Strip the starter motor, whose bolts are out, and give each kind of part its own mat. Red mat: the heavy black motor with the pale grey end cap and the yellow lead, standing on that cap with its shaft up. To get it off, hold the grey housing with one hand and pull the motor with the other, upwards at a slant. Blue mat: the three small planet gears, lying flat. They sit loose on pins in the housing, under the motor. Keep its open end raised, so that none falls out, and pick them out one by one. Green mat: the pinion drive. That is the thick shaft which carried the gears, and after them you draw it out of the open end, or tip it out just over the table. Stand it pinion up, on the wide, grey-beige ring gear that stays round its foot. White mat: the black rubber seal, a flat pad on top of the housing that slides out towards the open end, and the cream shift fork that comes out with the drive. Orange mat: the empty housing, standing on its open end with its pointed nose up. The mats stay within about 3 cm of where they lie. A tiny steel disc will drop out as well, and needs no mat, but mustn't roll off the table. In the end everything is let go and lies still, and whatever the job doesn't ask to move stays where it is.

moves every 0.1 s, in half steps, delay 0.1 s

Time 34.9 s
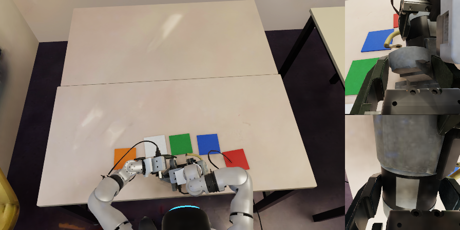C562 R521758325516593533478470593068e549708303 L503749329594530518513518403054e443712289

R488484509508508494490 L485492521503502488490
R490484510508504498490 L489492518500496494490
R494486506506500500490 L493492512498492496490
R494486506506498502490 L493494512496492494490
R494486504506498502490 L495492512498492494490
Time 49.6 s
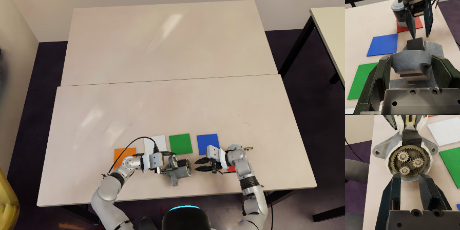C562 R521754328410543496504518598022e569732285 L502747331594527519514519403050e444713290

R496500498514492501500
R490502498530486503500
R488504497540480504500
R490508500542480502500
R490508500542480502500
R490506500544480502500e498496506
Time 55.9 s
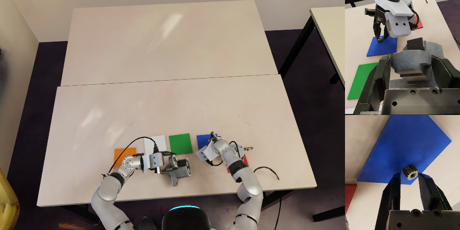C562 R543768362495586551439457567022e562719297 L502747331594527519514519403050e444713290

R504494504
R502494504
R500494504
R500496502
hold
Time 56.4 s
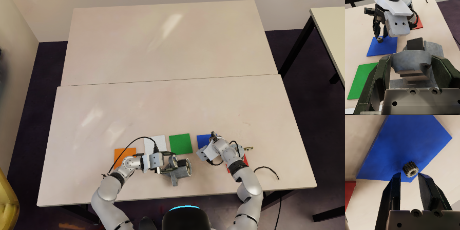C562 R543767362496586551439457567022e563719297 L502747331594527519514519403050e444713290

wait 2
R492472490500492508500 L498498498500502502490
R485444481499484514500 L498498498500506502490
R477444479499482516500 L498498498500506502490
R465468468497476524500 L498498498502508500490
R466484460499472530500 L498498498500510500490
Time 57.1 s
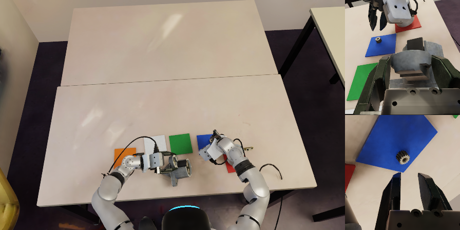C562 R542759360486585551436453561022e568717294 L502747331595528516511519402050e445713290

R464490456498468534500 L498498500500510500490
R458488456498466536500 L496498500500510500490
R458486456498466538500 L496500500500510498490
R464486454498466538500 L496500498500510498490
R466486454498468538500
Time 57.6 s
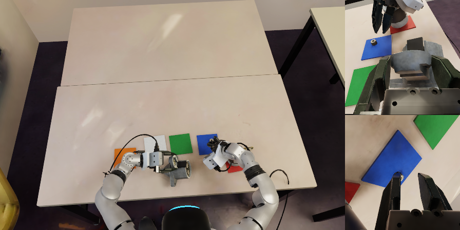C562 R536758351458579544436440548022e573717290 L502747331596528509503519402050e447715291

R470488455498468536500
R470488455496468536500
R472488453496468536500
R472488453496470536500
R472488453496470536500
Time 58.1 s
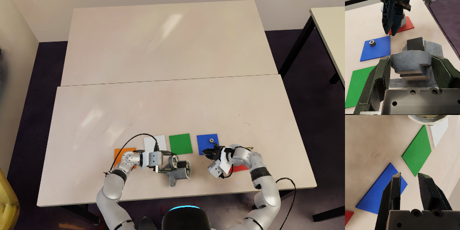C562 R530756342431566529442425533022e574718289 L502747330596527507502519402050e447716292

R474490453496470534500
R478492453496470534500
R485492467497480524500
R485500477495486516500
R481502483497490512500
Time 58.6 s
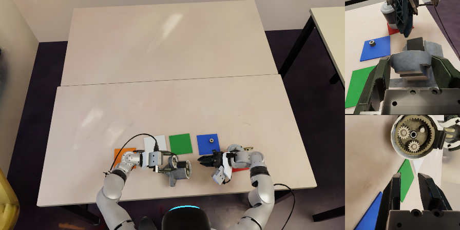C562 R524754333414549512455414524022e570720292 L502747330596527507501519402050e447716292

R477506485497490512500
R482504489500492510500
R484506489498494508500
R486504489498496508500
R484502491498496508500
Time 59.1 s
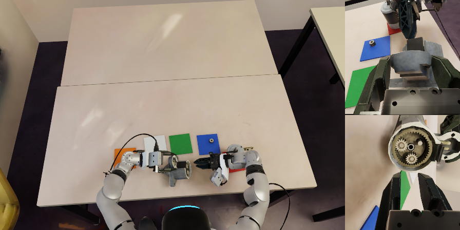C562 R520755331410544506458411521022e567720293 L502747330596527507501519402050e447716292

R482504489498494508500e492494508
R488504491498496506500e494492508
R496508494
R496504494
R496498496
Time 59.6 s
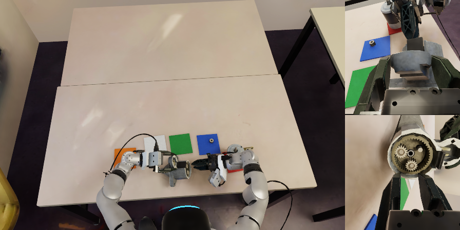C562 R518756330409542504460411520022e566720294 L502747330596527507501519402050e447716292

R496496498
hold
hold
hold
hold
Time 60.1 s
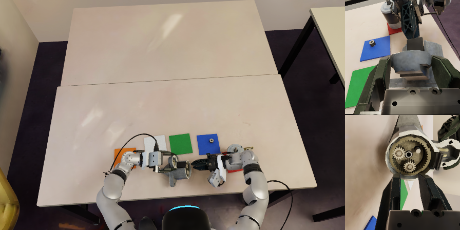C562 R517755330409541504461410520022e567720294 L502747330596527507501519402050e447716292

hold
hold
R490504498508496496500
R482504497514494493500
R480502497516494495500
R482498501512498499500
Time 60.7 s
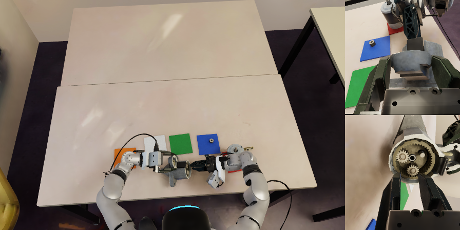C562 R516757329410543503458411515022e567721293 L502747330596527507501519402050e447716292

R484500503506500500500
R482500505
R484500503
R488500507
R488500509
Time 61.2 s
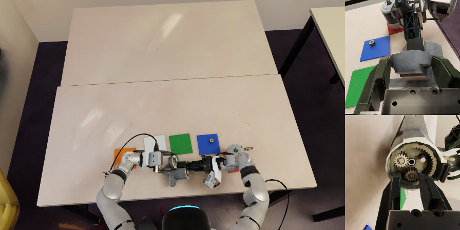C562 R513757329410543505458410513022e567722293 L502747330596527507501519402050e447716292

R490500508502498500486
R492500504502498500486
R496506502502498496493
R498510500
R498510500
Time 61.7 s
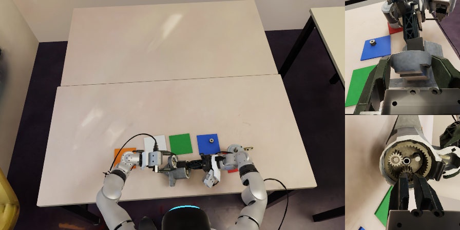C562 R512756330409541504460409513008e566721294 L502747331596528507502519402050e447716292

R498510500
R498508500
R498506500
R496504500
R496504500
R496504500
R496504500
R496504498
R496504498
R496506498
R496506498
R498506498
R498506498
R496504498
R502502498
R508500496
R510498496
R514498497500500498514
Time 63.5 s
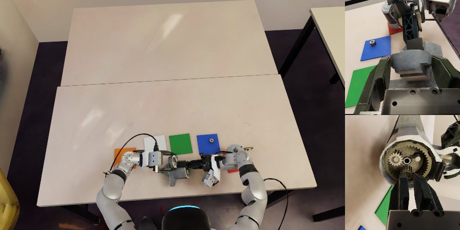C562 R512756331409542505459410512008e566721294 L502747331596527507502519402050e447716292

R516496497500500498514
R510494498500500502508
R502492498
R502492500
R502492500
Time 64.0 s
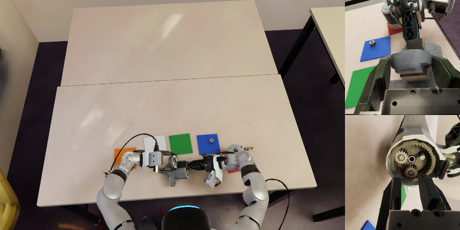C562 R514757330410544505457411513021e567721293 L502747330596527507502519402049e448716292

R502492500
R500492502
R500494500
hold
hold
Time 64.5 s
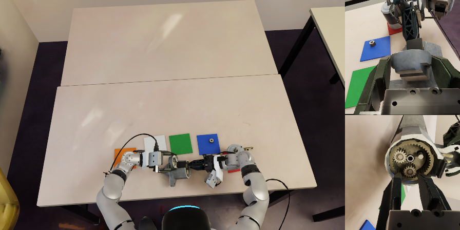C562 R515756330410543505457410513021e567721293 L502747330596527507502519402049e447716292

hold
hold
hold
hold
hold
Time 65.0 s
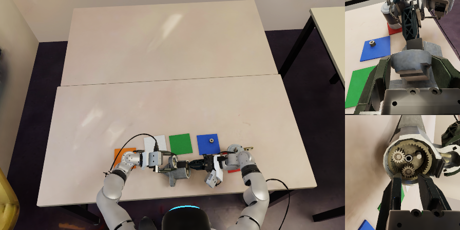C562 R514756330410542504458410513021e567721293 L502747330596527507502519402049e447716292

hold
R494502498498500504500
R490504494498500508500
R490502494498500506500
R490506498
R484504499
R488504499
R490504502
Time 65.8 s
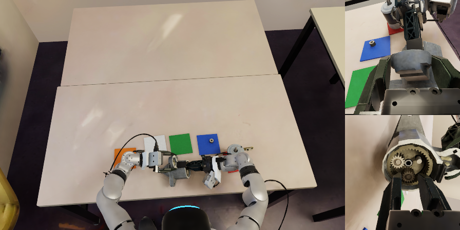C562 R512757329409540504461409514021e566722293 L502747330596527507502519402049e447716292

R490506506
R494506506500500500487
R498506504500500498486
R498500502500500500492
R500502502500500500493
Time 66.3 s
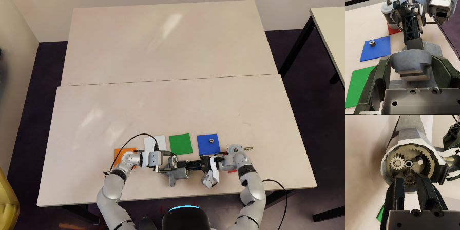C562 R511757330408540504461409514016e565723294 L502747330596527507502519402049e447716292

R498500500500500500493
hold
hold
hold
hold
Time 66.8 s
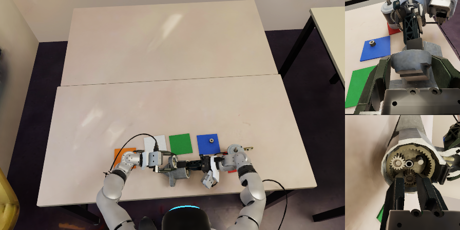C562 R511757330408540504461409514016e566722293 L502747330596527507502519402049e447716292

R506498500
R514494499
R528488499
R540484500
R550480498492512492490
R558480501483526485490
R540472510480534489490
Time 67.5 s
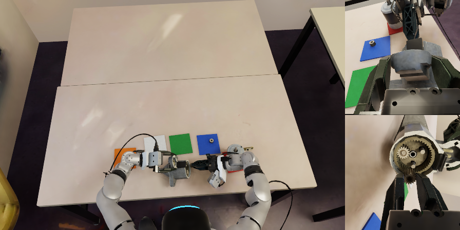C562 R520756330411545508457412518016e569720292 L502747330596527507502519402049e447716292

R521474523480534489490
R515488529477536487490
R519494533475538485490
R518496535477538485490
R520496535477538483490
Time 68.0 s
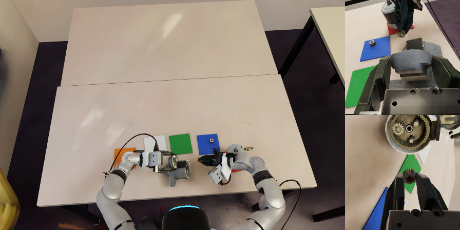C562 R527753336423559524455423546016e577716287 L502747330596527507502519402049e447716292

R522502535479538483490
R524504537479538483490
R524510537479538481490
R526512537479540481490
R524520535477540481490
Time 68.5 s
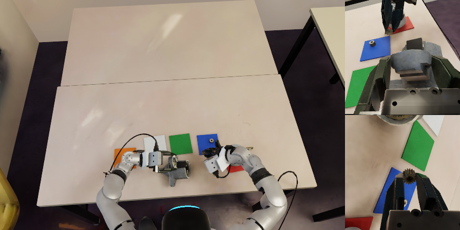C562 R531754344441574532461439569016e576713288 L502747330596527507502519402049e447716292

R526524537477540481490
R528526537479540481490
R534528540479542479490
R534526538481538481490
R533522534483534481490
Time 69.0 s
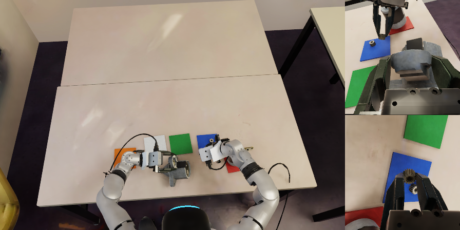C562 R534760350460586532475456587016e571713293 L502747330596527507502519402049e447716292

R531518527487528485490
R525518517492518490490
R518518511498508494490
R512516507
R510516506
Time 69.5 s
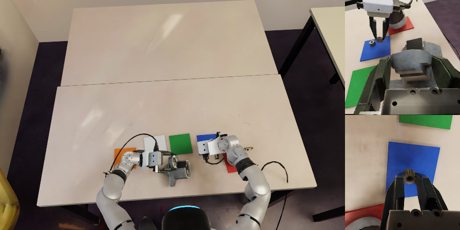C562 R537763353468590530484464592016e566714296 L502747330596527507502519402049e447716292

R508514504
R508514504
R508514504
R508510504502502498514
R508504504502502498507
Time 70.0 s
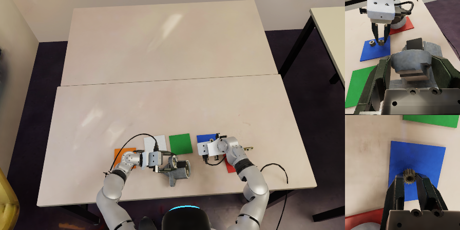C562 R538767353468590530484464592018e565715296 L502747330596527507502519402049e447716292

R506502504
R506502504
R508500504
R508500504
R506500504
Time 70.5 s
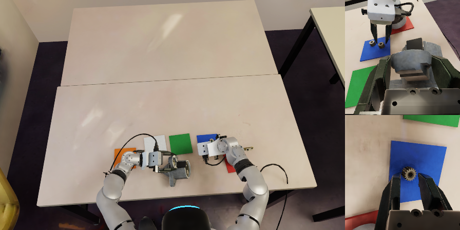C562 R538767353469590530484464592023e565715296 L502747330596527507502519402049e447716292

R504500502
hold
hold
hold
hold
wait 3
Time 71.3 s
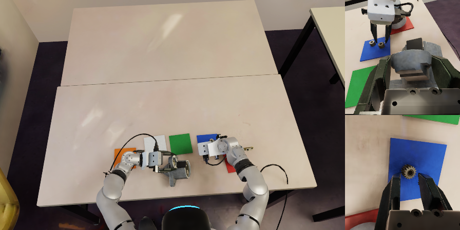C562 R538767353469590531484463592023e566715296 L502747330596527507502519402049e447716292

R494468490492504510500
R487434477483510519500
R477442467475514531500
R468468461472514537500
R470488461470514539500
R474490461470516537500
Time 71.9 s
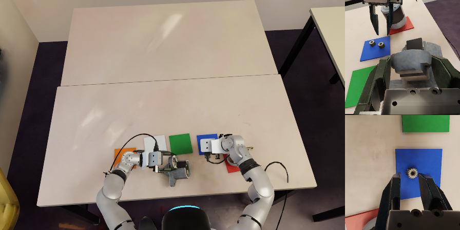C562 R536759348458588522498475597023e569713295 L502747330596527507501519402049e447716292

R474488461470516537500
R476488461470516537500
R474488461470516539500
R474488461472516539500
R474486461472516539500
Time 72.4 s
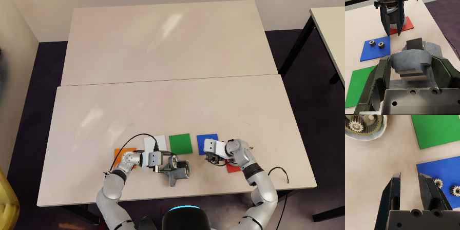C562 R532759339436577510516501599023e573716291 L502747330596527507501519402049e447716292

R476484463472516539500
R476484465472516539500
R476484465472516537500
R474484465472516537500
R476482465472516539500
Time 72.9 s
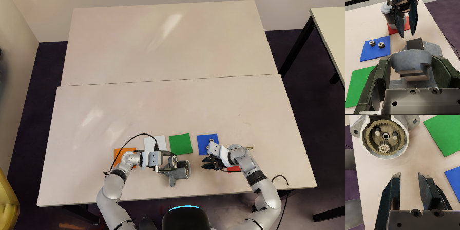C562 R527758330420559505525527593023e576720286 L502747330596527507501519402049e447716292

R471488473479512531500
R471492483485508523500
R472494489489506516500
R476498489491504514500
R478498489493504512500
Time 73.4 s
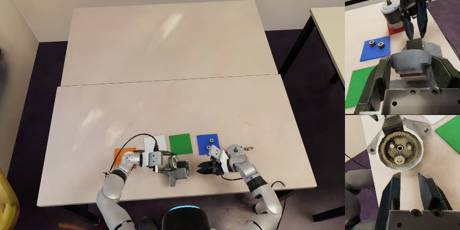C562 R523758326412547505527541587023e577724283 L502747330596527507501519402049e447716292

R478498491493502512500
R478498491493502512500
R480498491491502512500
R488498491494502508500
R492496494498500506500
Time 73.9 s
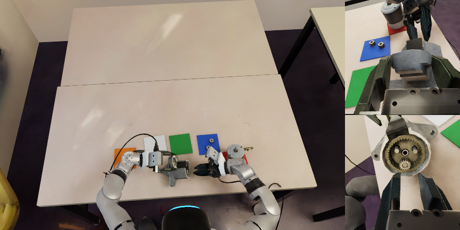C562 R520759325410543505527546585023e576726282 L502747330596527507501519402049e447716292

R494496496
R496496498
R496496498
R496496498
R496496498
R496498498
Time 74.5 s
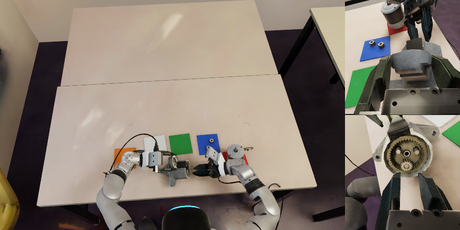C562 R519758324409542505526547585023e576726282 L502747330596527507501519402049e447716292

R496498498
hold
hold
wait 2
R488502503504498500500
R478504505508496502500
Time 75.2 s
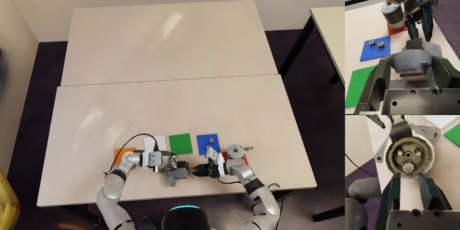C562 R518758324409540504525547585023e575727282 L502747330596527507501519402049e447716292

R476504507510496500500
R484510507506500496500
R488512505
R486512503
R492510504
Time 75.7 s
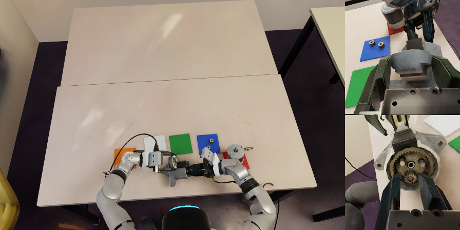C562 R513759325408539505523544587023e573728283 L502747330596527507501519402049e447716292

R496512502
R498516498
R498514498
R500512498502500498485
R502508500502498498485
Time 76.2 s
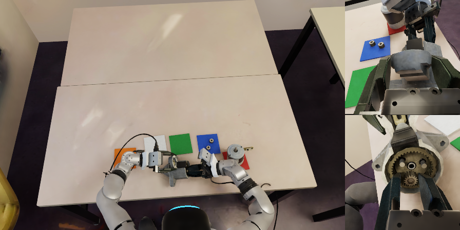C562 R512760325408539505523544587019e572729284 L502747330596527507501519402049e447716292

R502508498500498498493
R502508498500498498493
R502506498500498496493
R500506498
R500504498
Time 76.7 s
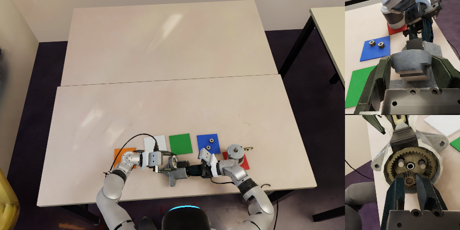C562 R512760325408539505523543587015e572729284 L502747330596527507501519402049e447716292

R500504498
R500504498
R500504498
R500504498
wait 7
R508500498
R516496499
R530490497
R542486498
R556480503503510486490
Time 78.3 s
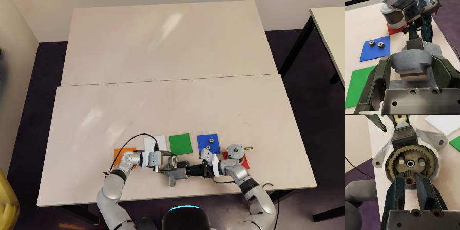C562 R514759324408539504522542588015e574728283 L502747330596527507501519402049e448716292

R566478507507516472490
R545468534515518469490 L506502502498504506490
R520472555517518469490 L510502504493510512490
R513480569518518467490 L514502507493514516490
R517490569516518463490 L514502507493514516490
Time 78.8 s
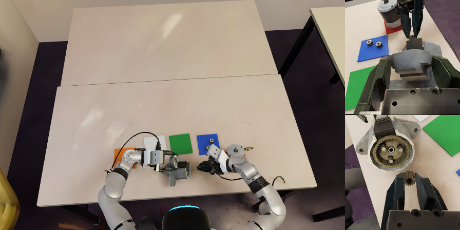C562 R525756331423561518542528586015e577720284 L504747331594533501495517402049e450715293

R519498571514520461490 L514504507493512516490
R523502573514522461490 L514504507493512518490
R525508573516522459490 L516504507493512518490
R527510575516522459490 L514504505493510518490
R529514575518522459490 L514504505493510518490
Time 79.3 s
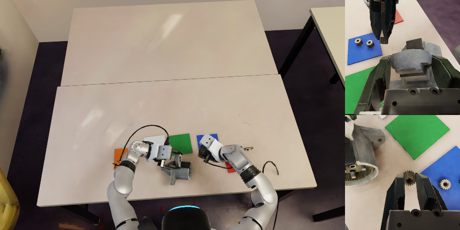C562 R528758345448579532557505582015e570716293 L508748332589545489483510402049e458714297

R529516573518522461490 L512504505495510518490
R524510553513516475490 L506502504497508512490
R522504549511514478490 L504500504500506510490
R520502549511514478490 L504500504500506510490
R514500549513512479490 L504500504499506512490
